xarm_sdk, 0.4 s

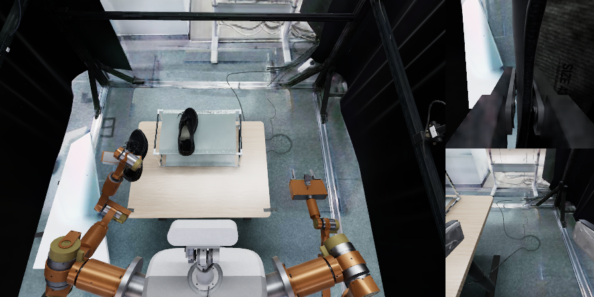R 423 -454 207, 93 0 -37, 1 -100 2, 84. L 447 421 276, 17 29 -94, -3 -95 -30, 7. Camera 56 -38 1414, 38 -1 -92, -1 -100 1
right.set_servo_cartesian([423.4, -454.1, 207.1, 177.3, -68.1, 3.0])
right.set_gripper_position(847)
left.set_servo_cartesian([447.1, 420.6, 275.6, -162.2, -9.0, -4.9])
left.set_gripper_position(74)

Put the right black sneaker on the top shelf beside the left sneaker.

right.set_servo_cartesian([425.1, -455.1, 208.1, 177.3, -68.1, 3.0])
left.set_servo_cartesian([476.1, 372.5, 353.3, -162.5, -9.9, -5.7])
left.set_gripper_position(0)
